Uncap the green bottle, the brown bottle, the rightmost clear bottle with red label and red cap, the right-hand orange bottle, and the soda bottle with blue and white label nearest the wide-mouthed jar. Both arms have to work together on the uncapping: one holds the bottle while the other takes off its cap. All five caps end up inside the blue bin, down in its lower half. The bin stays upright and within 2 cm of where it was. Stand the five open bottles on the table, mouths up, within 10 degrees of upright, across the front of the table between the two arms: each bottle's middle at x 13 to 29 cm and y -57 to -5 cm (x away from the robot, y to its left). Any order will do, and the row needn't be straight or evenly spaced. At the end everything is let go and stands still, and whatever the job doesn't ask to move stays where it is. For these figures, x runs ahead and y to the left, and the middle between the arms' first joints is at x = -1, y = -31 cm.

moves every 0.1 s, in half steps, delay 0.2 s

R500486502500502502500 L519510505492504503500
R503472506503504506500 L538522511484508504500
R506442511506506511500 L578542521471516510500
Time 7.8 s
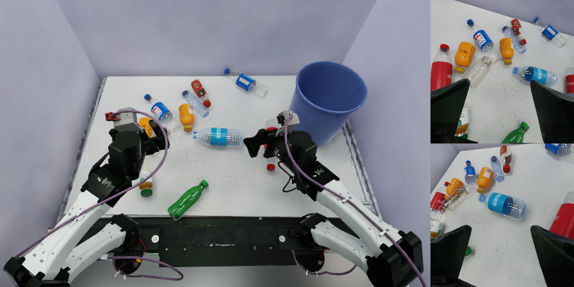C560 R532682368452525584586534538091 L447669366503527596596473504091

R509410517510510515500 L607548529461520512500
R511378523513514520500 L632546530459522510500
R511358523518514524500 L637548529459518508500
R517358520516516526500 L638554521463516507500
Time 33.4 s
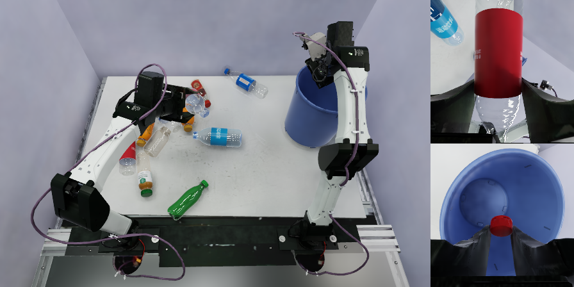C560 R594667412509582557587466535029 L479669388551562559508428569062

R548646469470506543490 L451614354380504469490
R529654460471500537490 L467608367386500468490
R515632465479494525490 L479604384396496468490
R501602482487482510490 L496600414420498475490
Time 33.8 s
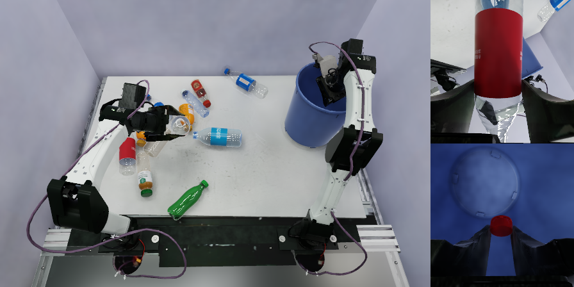C560 R605694406498594535593489534029 L468682373558576529501464593062

R495592491488472500490 L505592435439500481490
R495582497488468498490 L510574456460500486490
R497584496486468498490 L512564468472502488490
R501582492484474500490 L509552477480500489490
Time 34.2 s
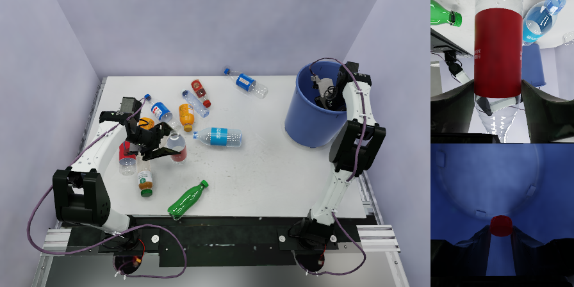C560 R607710403495596526591494541029 L466695365563577508497492600062

R504576485482478501490 L510546484484500490490
R502556486486482502490 L508538485486500490490
R502540488488486504490 L508534485484500490490
R500524486490490503490 L508528483484500490490
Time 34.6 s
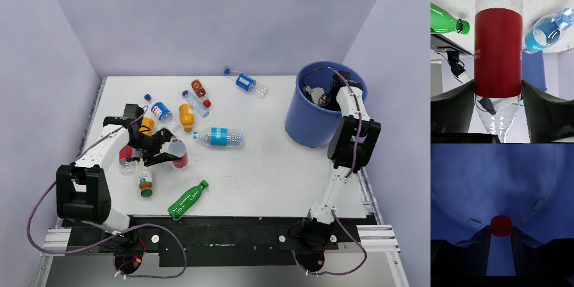C560 R608722403493598519586496551029 L467700364564577507497494600062

R498512484492494503490 L508524483483500492490
R498506484493496505490 L507520481483500492490
R497502482493498505490 L507518481483500492490
R497502482493498505490 L509518480483500492490
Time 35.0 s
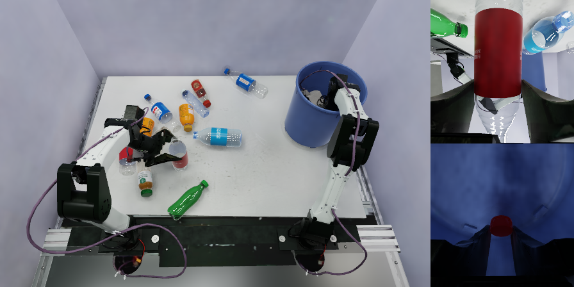C560 R608725404493598518584496554029 L467701364564576507497493600062

R497502482493498505490 L509518480483500492490
R497502482493498505490 L507518479483500492490
R495502482493498505490 L509520478481500493490
R495502480493498505490 L509520478481500493490
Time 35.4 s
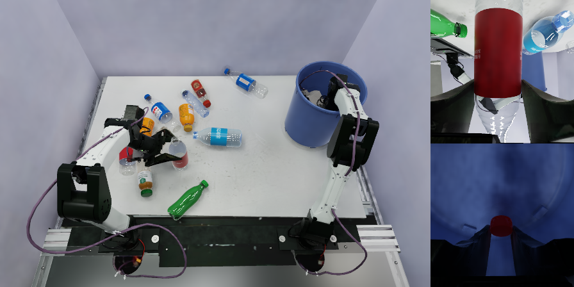C560 R608725404493598519584496554029 L467701365564576507497493600062

R495502480493498505490 L507520479481500493490
R495502480493498505490 L507520479481500493490
R497502480493498505490 L509520478481500493490
R495500480493498505490 L509518478481500493490
R495500482493498505490 L509518478483500492490
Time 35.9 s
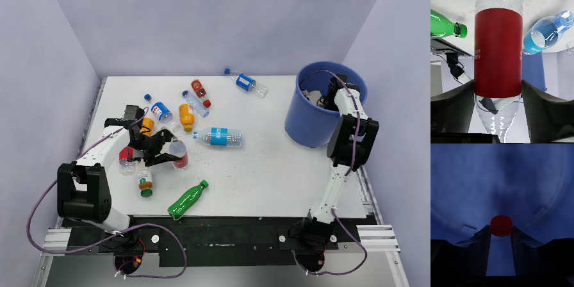C560 R608725404493598519584495554029 L467701365564576507497493600062

R493500483493498505490 L509518478483500492490
R495500482493500505490 L507518479481500493490
R495500482493500505490 L509518477481500493490
R495500482493500505490 L509518477481500493490
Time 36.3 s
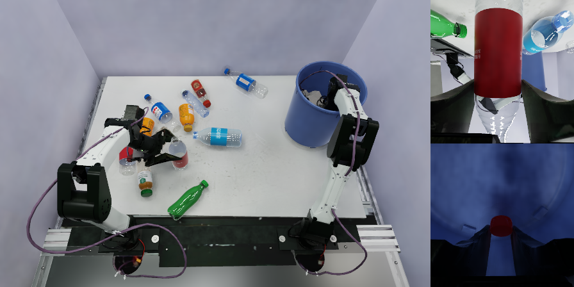C560 R608725404493598518584495555029 L467701365564576508497492600062

R493500483493500505490 L509518477481500493490
R493500483493500505490 L509518477481500493490
R493500483493500505490 L509518477481500493490
R494500485495500505490 L507518479483500492490
R494500487495500505490 L506512483485500494490
R494500487495500505490 L504506487490500497490
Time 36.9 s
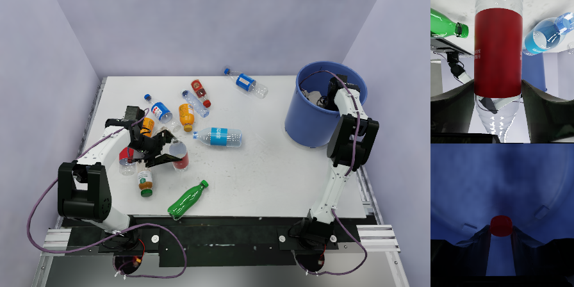C560 R608725403493598518584496555029 L467702363566575505497496600062

R494498487495500505490 L501506490492500499490
R494500487495500505490 L501506492494500501490
R494500487495500505490 L501506492494500501490
R494500489495500505521 L499502496496500501524
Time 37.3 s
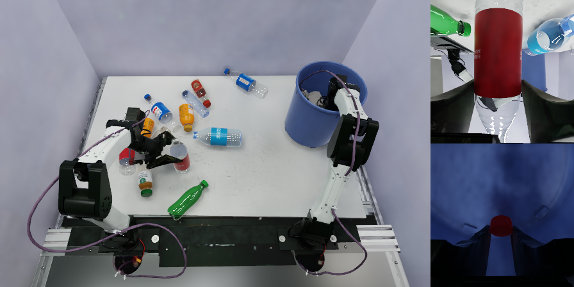C560 R608725403493598518584496555029 L468702363567574504497497600062

R494500487495500505521 L500500500500500500524
R494500487495500505520 L500500500500500500523
R494500489495498505500
R491476491499504504500 L498500498
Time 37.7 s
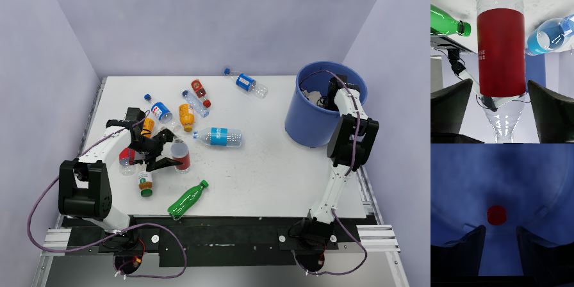C560 R608725403493598517584496555049 L468702363567574504497497600085

R489454494505508503500 L496498499
R486408500515518504500 L494496499
R487364508525528505500 L490494497
R484320518538532509500 L486492498
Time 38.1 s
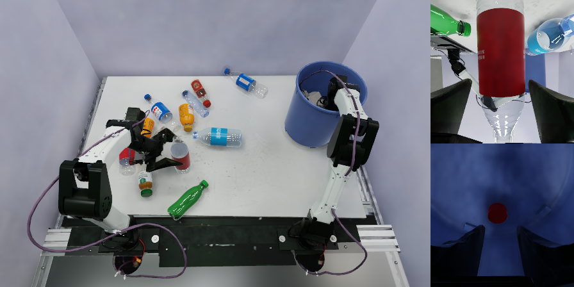C560 R608725402493598517585497553049 L468702363567574504497497600085

R482288531548534511500 L486488498
R469278541554526510500 L483486496
R457286540552516511500 L484482498
R439298539547502505500 L480478499
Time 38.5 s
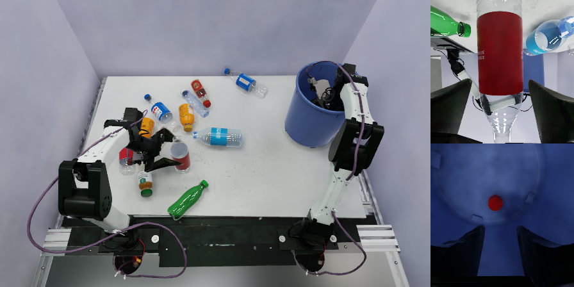C560 R607703407496594534591490540049 L466703363567574504497498600085

R420308536545490502500 L478472501
R401314528546484497500 L478472501
R394324523546482497500 L478472499
R382344519543488502500 L477472497
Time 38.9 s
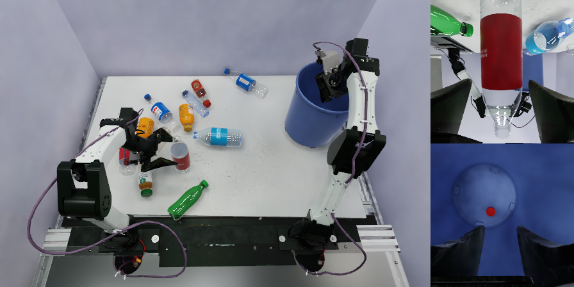C560 R599677415496583556590478538049 L462701363567574504496498600085

R375348518546494508500 L475472497
R359400520533502518500 L473472498
R348458524516506526500 L473472498
R346506524503512532500 L475474495
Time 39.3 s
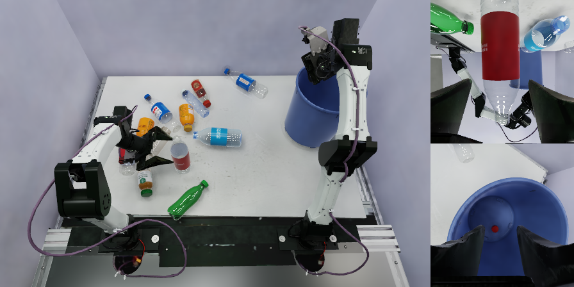C560 R579658419489570570587472541049 L459698363567574505496497600085

R348532526495516535500 L477472493
R357562519486518532500 L477474493498502500500
R361578514482520529500 L477474493496498501500
R362592508482522527500 L477476491494494501500
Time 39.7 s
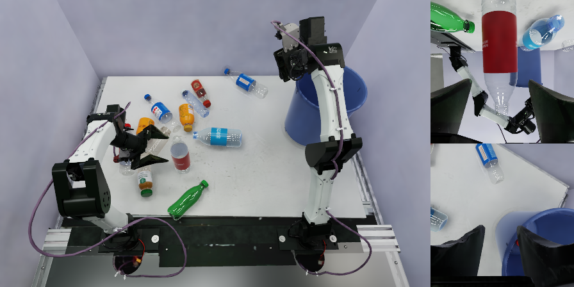C560 R554662421481571568590485541049 L455696363567574505496497600085

R361594506483524525500 L478478489492488503500
R361590502490526528500 L480478487488482504500
R359578506496528531500 L480478485486478504500
R358576508499530538500 L481478481482470505500
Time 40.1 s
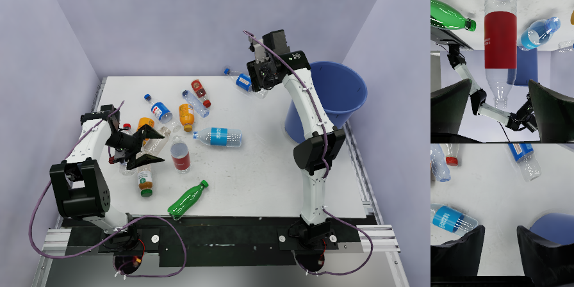C560 R533679418478578558593499537049 L452695363567574505492500600085

R354566511505530546500 L482484476477466505500
R349564516507530551500 L488492473472464504500
R347562516510530555500 L490498471470464504500
R340554515512530557500 L492502471472466504500
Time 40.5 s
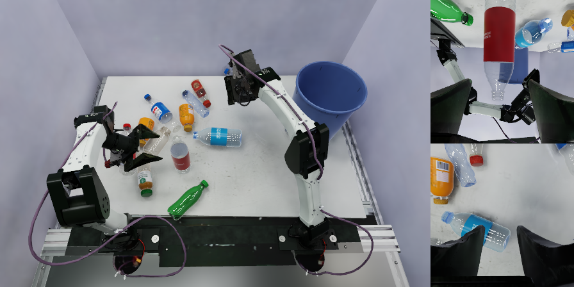C560 R512697415473579555595514527049 L450691362566574511479505598085

R335554516514530559500 L492504471475468506500
R349548516512526555500 L492504475479474505500
R367542513511524551500 L493504479482478505500
R402520518510520543500 L493506483485482506500
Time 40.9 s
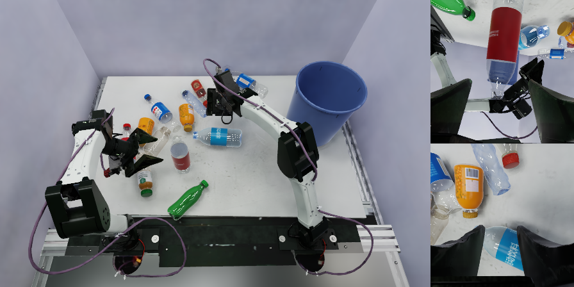C560 R489710412462572558592534518049 L450691359565575513466513593085

R430500522511518537500 L494508485487486506500
R457482526510514527500 L494506489491490505500
R475476524511510519500 L495506491493494505500
R484480518508508513500 L495506491495496505500
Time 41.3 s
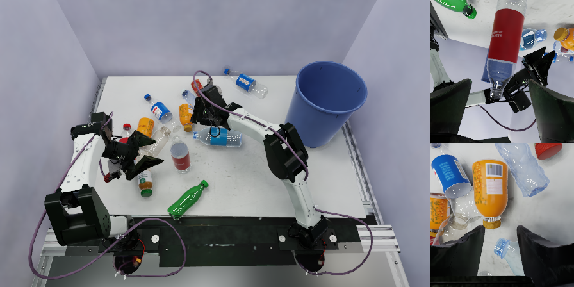C560 R478716412456565562587547513049 L450691358564575514461517590085

R488486514507506507500 L495506491495496507500
R492490511505504505500 L495506491495496507500
R491492509505504505500 L495506491495496507500
R491492509505504505500 L495506491495496507500
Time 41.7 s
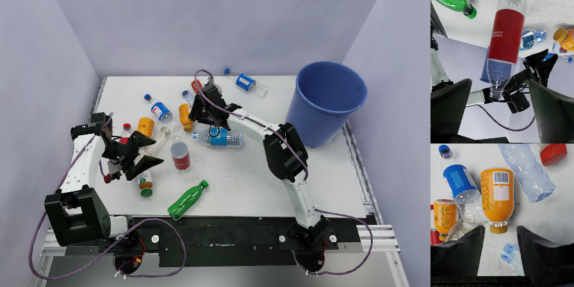C560 R477714413455563563586550512049 L450691358564576514460517590085

R491492509505504505500 L495506491495498507500
R491494509505502503500 L497504492497498505500
R493494507505502503500 L497504492
R493494507505502503500 L497504492
